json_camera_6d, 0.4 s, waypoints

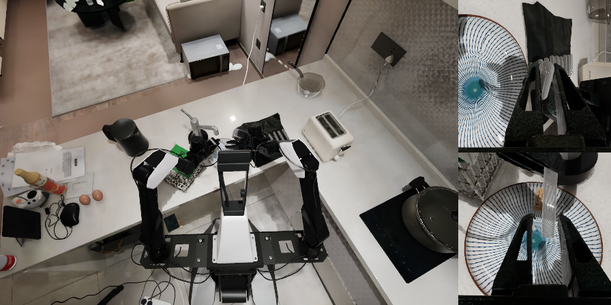R -4 -38 1069, -86 -1 51, 28 -85 45, 19. L -56 -60 1064, 49 -47 73, 53 -50 -68, 10. Camera 1042, 0 -46 -89
{"right": {"position": [-0.004, -0.038, 1.069], "rotation": [-0.424, -0.533, -0.732, 0.280, -0.846, 0.454], "gripper": 0.019}, "left": {"position": [-0.056, -0.060, 1.064], "rotation": [-0.689, -0.724, -0.004, 0.532, -0.502, -0.682], "gripper": 0.010}}

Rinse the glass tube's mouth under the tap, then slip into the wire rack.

{"right": {"position": [0.026, -0.050, 1.032], "rotation": [-0.418, -0.524, -0.742, 0.284, -0.851, 0.441], "gripper": 0.022}, "left": {"position": [-0.084, -0.054, 1.046], "rotation": [-0.750, -0.655, 0.097, 0.473, -0.632, -0.614], "gripper": 0.000}}
